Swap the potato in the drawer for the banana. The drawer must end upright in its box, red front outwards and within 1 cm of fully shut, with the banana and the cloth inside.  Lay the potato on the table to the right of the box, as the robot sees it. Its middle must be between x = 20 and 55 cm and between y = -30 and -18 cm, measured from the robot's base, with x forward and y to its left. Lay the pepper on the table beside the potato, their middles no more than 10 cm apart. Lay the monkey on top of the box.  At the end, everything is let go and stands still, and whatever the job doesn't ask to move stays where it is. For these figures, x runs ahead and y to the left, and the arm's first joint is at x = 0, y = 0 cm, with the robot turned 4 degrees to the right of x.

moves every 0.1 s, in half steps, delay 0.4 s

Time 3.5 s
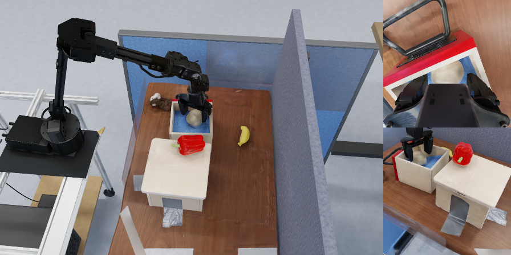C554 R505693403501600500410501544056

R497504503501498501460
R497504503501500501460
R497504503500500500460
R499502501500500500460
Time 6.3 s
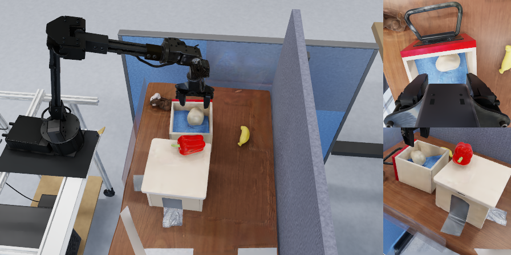C554 R505681404501600501400501509055

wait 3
R497520506500496500500
R496538513499492501500
R494546511500494503500
R497544506499494501500
R497540503
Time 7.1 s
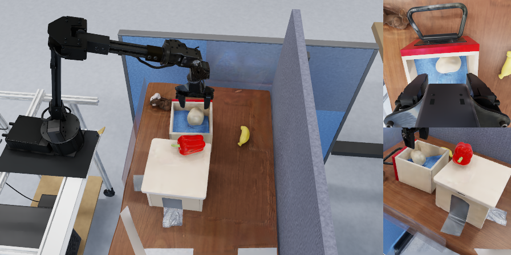C554 R506682404502600502400502508055

R496538501
R497526503
R496518504
R499508504
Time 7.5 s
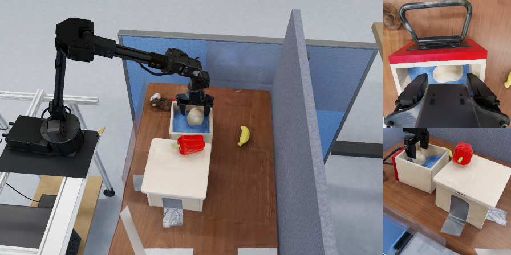C554 R505692404501600502400501507055

R499504504
R499500504500496500460
R499500501500496500460
R499500501499498501460
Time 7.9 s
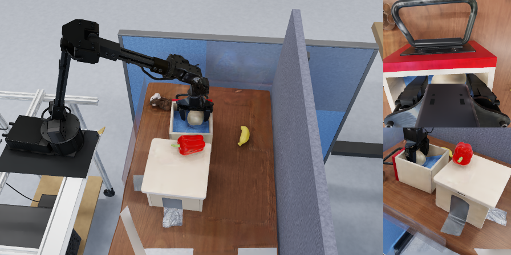C554 R505695404500600502400500507055

R500500503500498500460
R499500501500500500460
R504466493500502497490
R510434487501504496490
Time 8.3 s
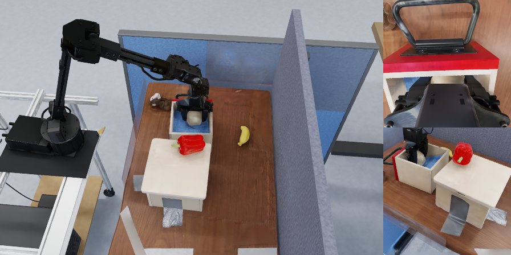C554 R505695404500600502400500506045

R508426486
R508426489
R504434490
R504436487
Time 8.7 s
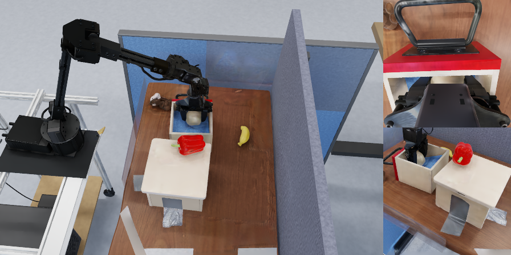C554 R504693404497600501400497506045

R504458490
R504480496
R501492496
R503492494
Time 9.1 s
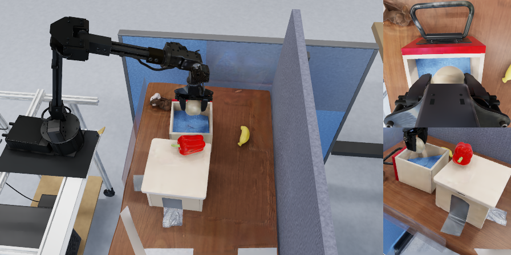C554 R505680403499600501400499505045

R501492496
R501492496
R503494497
R503496497
hold
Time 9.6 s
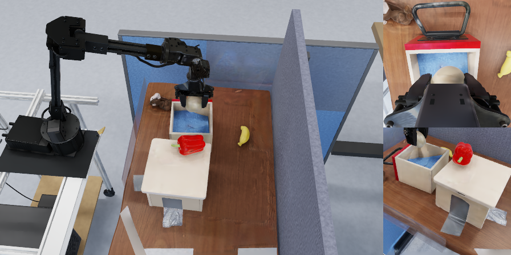C554 R505679403499600501400499505045

hold
hold
R499460490500508500490
R499420482500514500490
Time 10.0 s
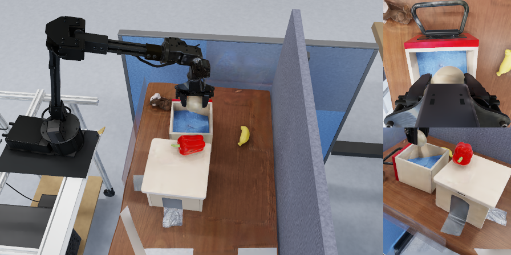C554 R505677402499600501400499506045

R506414449500520497490
R505430421500524497490
R507468414500522500490
R507494422500518500490
R504506428500516503490
R504504456500510503490
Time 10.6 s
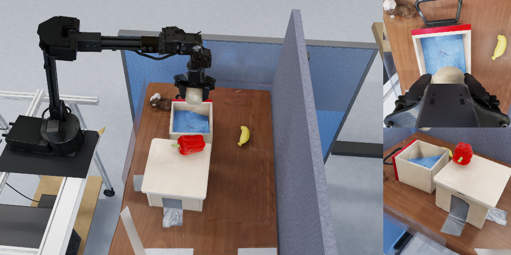C554 R505663393499600501401499517045

R504508456501510501490
R504514442501512501490
R505516429501514501490
R504512450500510500490
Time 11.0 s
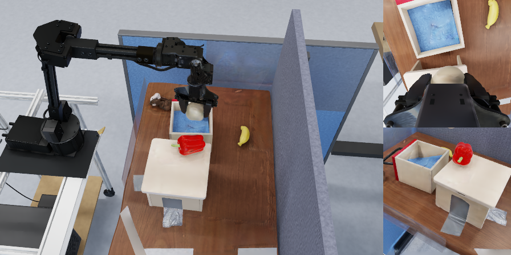C554 R506659378501600500404501528045

R503512455500510500490
R506514441500510500490
R507518431501512501490
R504514450501510501490
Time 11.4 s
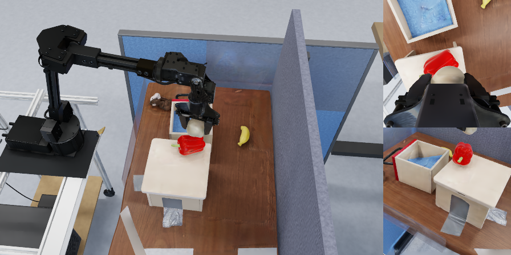C554 R506661367500600501407500536045

R504514453500510500490
R504516442500512500490
R505518429501514501490
R501514450500510503490
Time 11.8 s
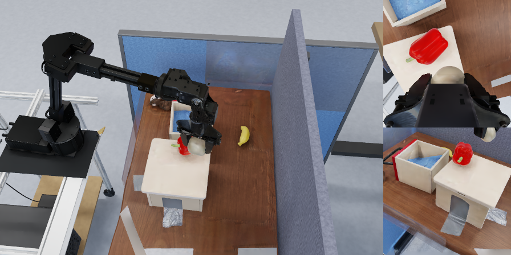C554 R507663355501600501409500542045

R500516452501510501490
R504518442501510501490
R506522432501512501490
R501518453501510501490
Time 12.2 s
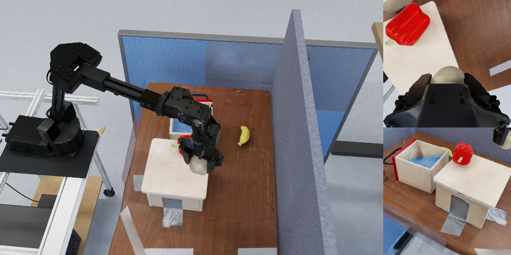C554 R508665344501600500413501549045

R500524455501510501490
R503530446500510500490
R503540438501512501490
R501528459503508503490
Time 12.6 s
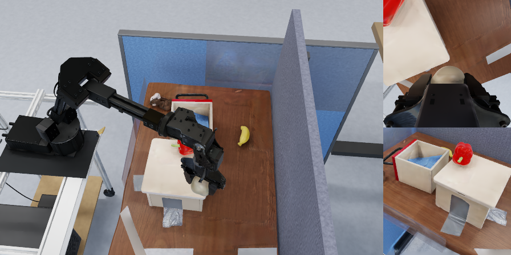C554 R508668333501600500416501554045

R501534462500506500490
R510546456499506499490
R508540466
R501554476501504501490
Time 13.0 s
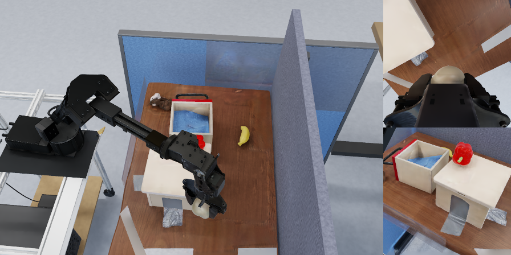C554 R509673323501600500420500560045

R496566479501504501490
R496556487
R501566504
R507566513501498501490
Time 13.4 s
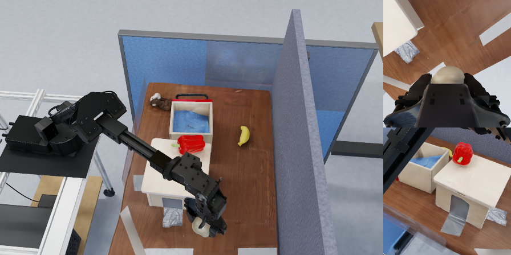C554 R510679317501600500421501562045

R506556514
R503548508
R501546504
R500544506
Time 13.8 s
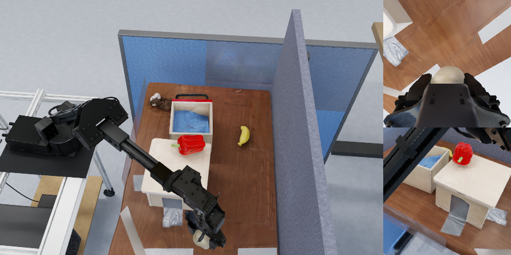C554 R510690315502600500422502562045

R499538507
R500532506
R500524506
R500522506
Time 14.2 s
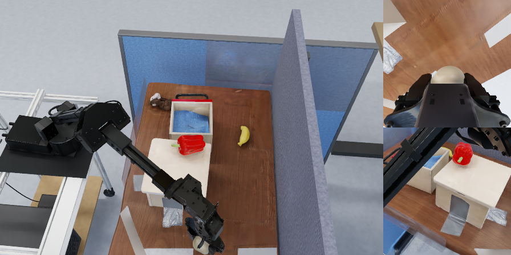C554 R510698315502600500422501563045

R501522507
R501524507
R501526507
R501522507
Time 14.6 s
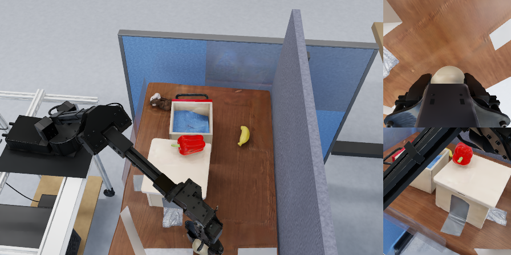C554 R510700315502600500422501563045

R501518507
R500514506500498503514
R501512507500498503511
R501512507501500501509
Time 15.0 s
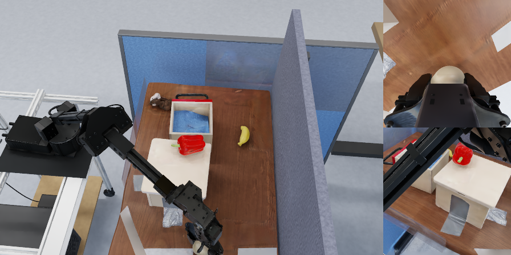C554 R510703315502600500422501563045

R501510507
R500510506
R501506504
R500506503
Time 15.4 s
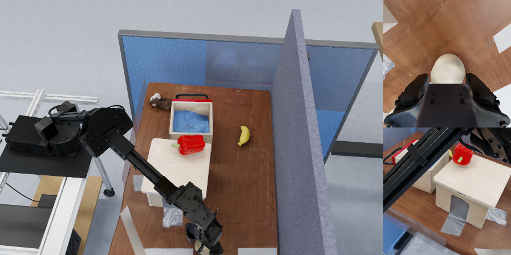C554 R510703315501600501422501563054

hold
hold
hold
hold
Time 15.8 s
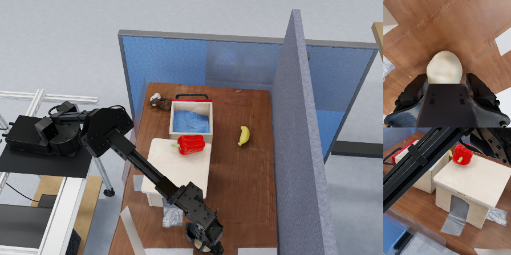C554 R510704316501600501422500562054

R503458500499500499500
R506414497
R504392501499502499500
R506378503496504493500
R496394527497512497500
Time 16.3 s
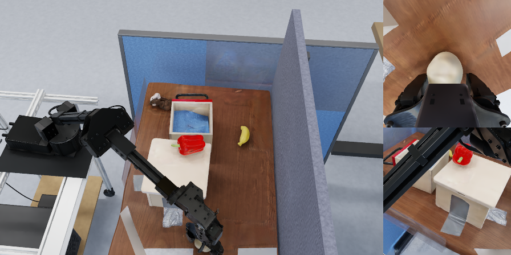C554 R510703317499600503422497562054

R492406548500518500500
R493428564501518499500
R494454568500518497500
R493466564499518499500
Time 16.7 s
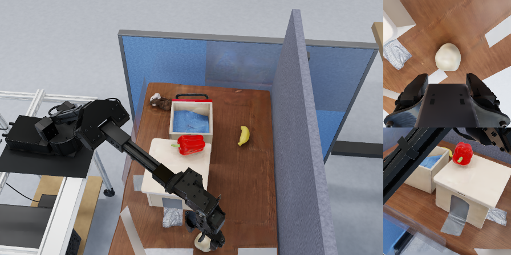C554 R510685318500600501425500566054

R494468565499520499500
R492472571500520500500
R492474568501518499500
R490474566500518497500
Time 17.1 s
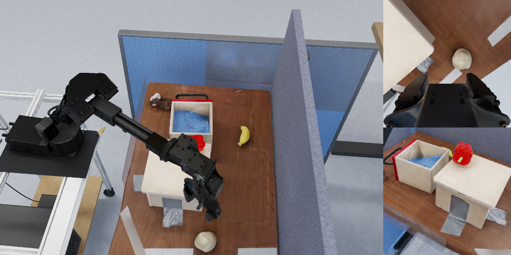C554 R508674331500600501435499576054

R489474568499520499500
R490474566499520499500
R490476569499520499500
R490478564501518499500
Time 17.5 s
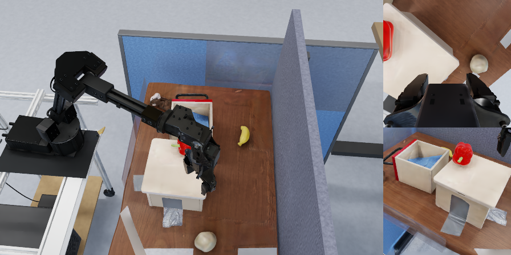C554 R507669346500600502449498586054

R492482554501514499500
R492486542500512500500
R494490523500506500500
R496500518499504499500
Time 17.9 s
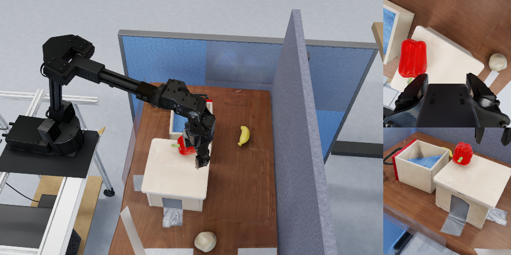C554 R506665358500600502461498592054

R494506520497510500500
R494506523497508500500
R497502517
R496502513499504499500
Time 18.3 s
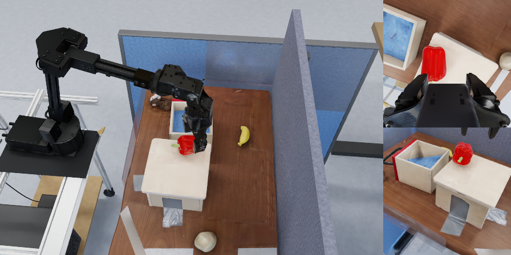C554 R505665365500600502468498595054

R497502511499506499500
R497504511497506500500
R497504511497506500500
R497500508
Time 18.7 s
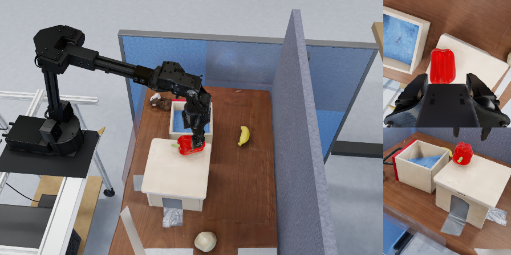C554 R504666368500600501471499596054

R497496503
R499496499
hold
hold
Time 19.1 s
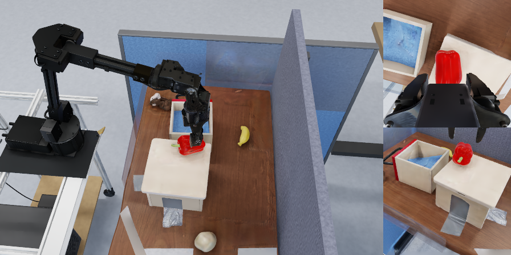C554 R504667370500600500474499597054

hold
hold
hold
hold
R500528500
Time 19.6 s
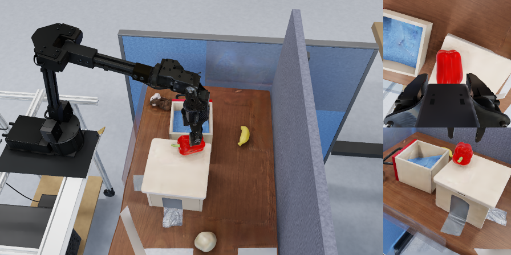C554 R504667370500600500475500597054

R500554500501500504500
R497558500
R499548501
R497540503503500503500
R499524504504500501500
R501512504503500500460
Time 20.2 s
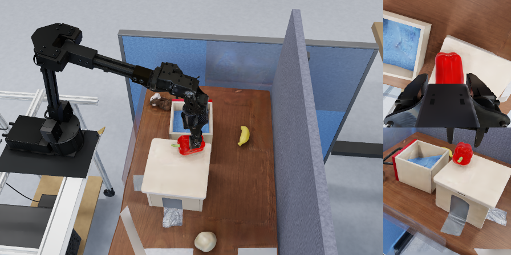C554 R504672370502600500475501597054

R500506503501500501460
R500504503501500501460
R499504501501500501460
R499504501501500501460
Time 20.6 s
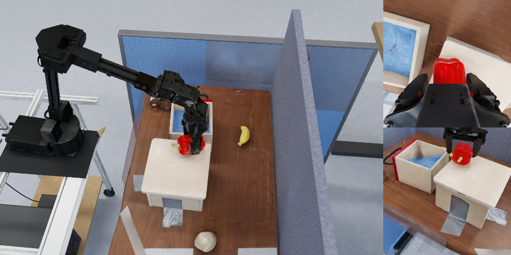C554 R504678370501600500475500597045

R500506503501500501460
R500462494501502499490
R500420489501504496490
R501436490500504494490
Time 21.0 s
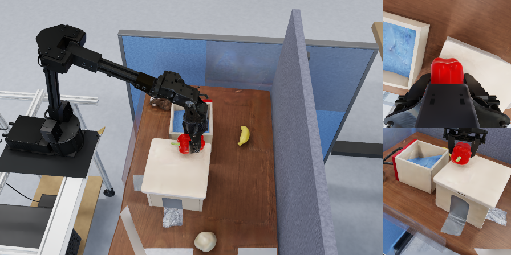C554 R504678370501600500475500597044

R504470493500502494490
R500490497
R500492497
R501492496
R501492496
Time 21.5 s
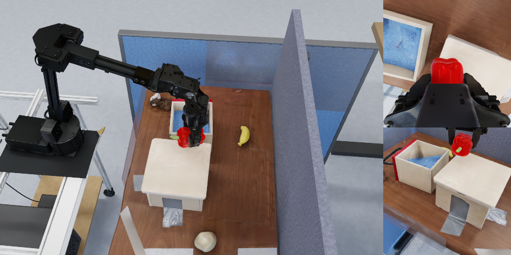C554 R503671371500600501475499597044

R500496497
hold
hold
hold
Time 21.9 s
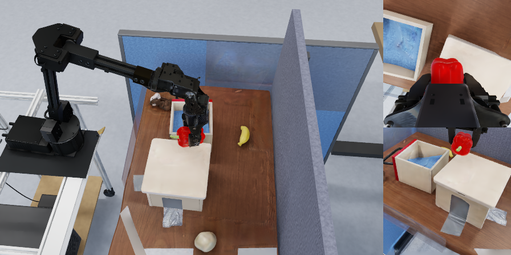C554 R504670371500600501475499597043

R499506470
R497514441499502499490
R496514439
R494508441499504499490
R494512435499504499490
R493512425499506499490
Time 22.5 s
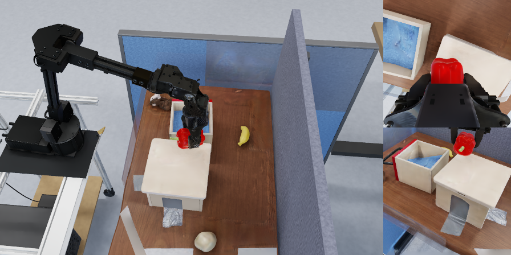C554 R502670364501600501477499597043

R496508448
R496508451500504500490
R494510438500504500490
R493512431500506500490
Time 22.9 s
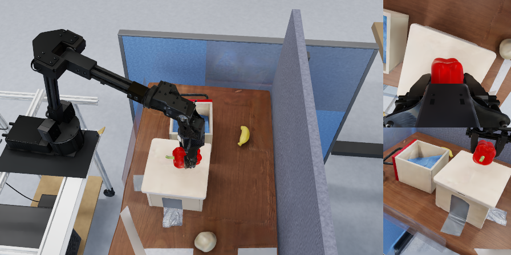C554 R501672352501600500479500598043

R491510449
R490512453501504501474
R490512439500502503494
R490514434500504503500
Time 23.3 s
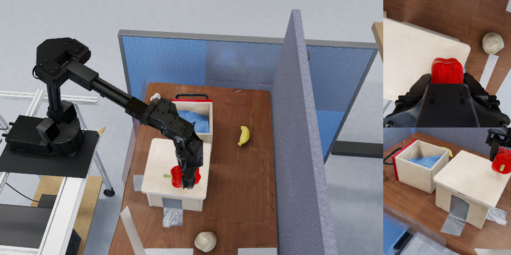C554 R500673340503600500483501599026

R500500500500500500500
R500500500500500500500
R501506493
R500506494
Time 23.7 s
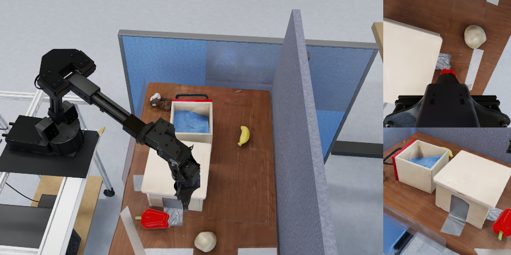C554 R498674329502600500486501599000

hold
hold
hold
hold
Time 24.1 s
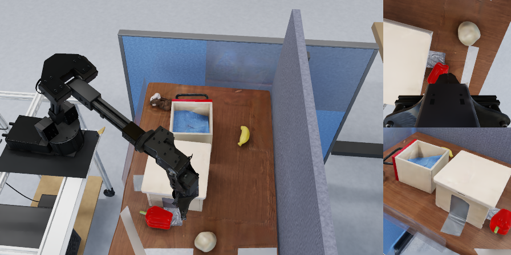C554 R498674329502600500486500599000

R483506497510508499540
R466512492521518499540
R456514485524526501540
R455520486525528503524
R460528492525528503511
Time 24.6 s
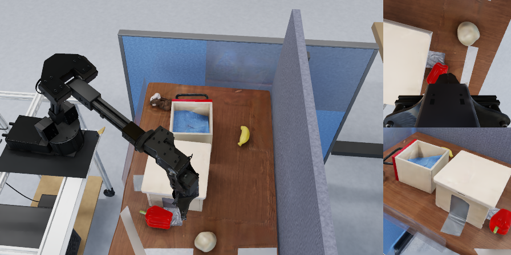C554 R498674329503600502488498599011

R460532494525526503500
R465546501525526503500
R470552504524526504500
R480540503516518504500
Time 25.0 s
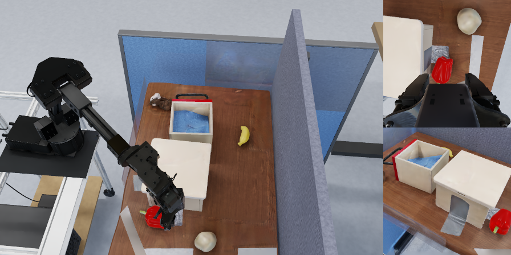C554 R491676326507598518505482598054

R493534507508510503500
R500532514504506501500
R500534517506504503500
R501526516506504503500
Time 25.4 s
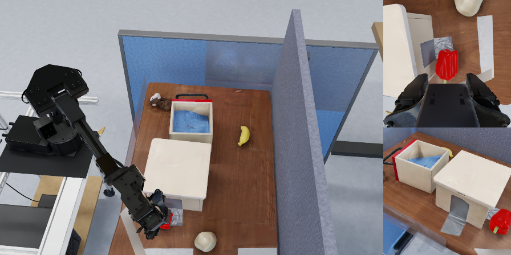C554 R485684326508594532519467592055

R503524511
R503520511
R501520510504504501500
R500520511504504501500
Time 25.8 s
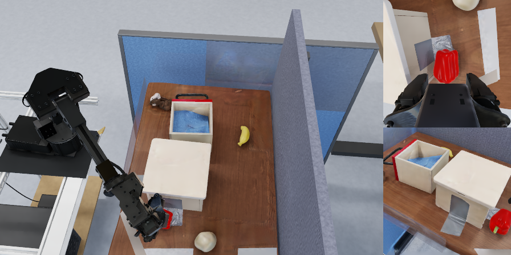C554 R484689327509593535523464591055

R500520511
R501514510
R501510507
R503508506
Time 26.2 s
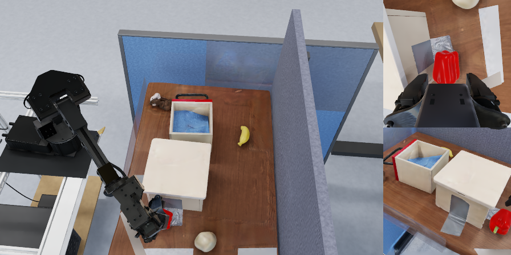C554 R484692328510593536524463590055

R503506506
R501506507
R503506506
R501506504
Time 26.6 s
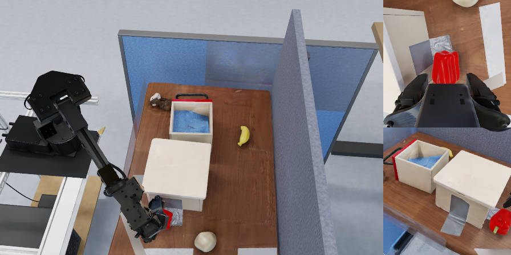C554 R484692328510593536524463590055

R500504503
hold
hold
hold
R501514507501498501500
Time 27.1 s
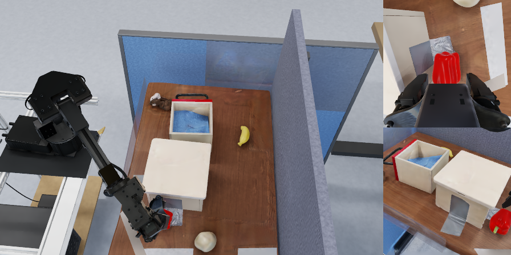C554 R484693329510593536525463589055

R503526511501496499500
R501534516
R501534516
R501530513
R501526513
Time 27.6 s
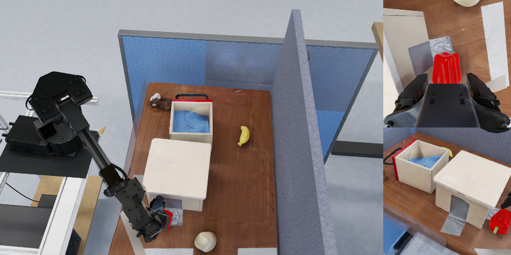C554 R485697330510593536525462589055

R501520510
R501516507
R500508503500496500460
R499502501500496500460
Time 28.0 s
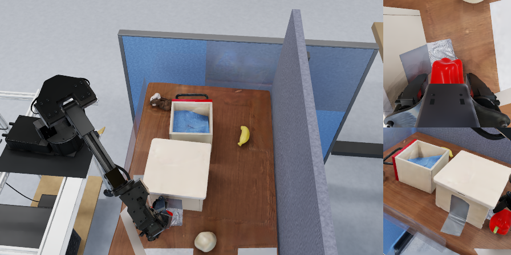C554 R485702333510593537525462589055

R500500500500498500460
R500500500500498500460
R500500500500496500460
R500500500500498500460
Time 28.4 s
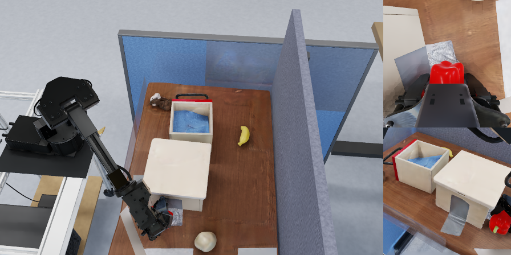C554 R485704333510593537525462589047

R496470482497500500490
R490440465494502500490
R493456470494504500490
R496480482496504499490
